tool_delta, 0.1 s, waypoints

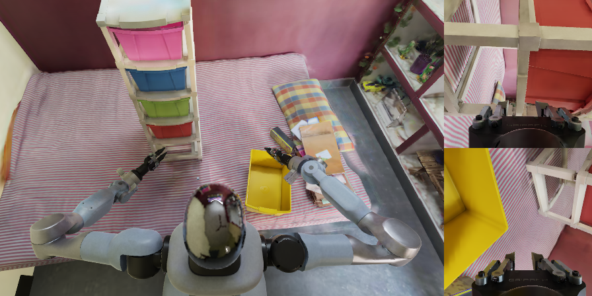R 255 1062 631, -47 55 68, -59 -78 22, 26. L -273 1104 644, 64 3 77, -3 -100 6, 43. Camera 1313, 2 86 52, 100 -2 0

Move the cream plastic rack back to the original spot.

R429376422496483518500 L499499500500500500501
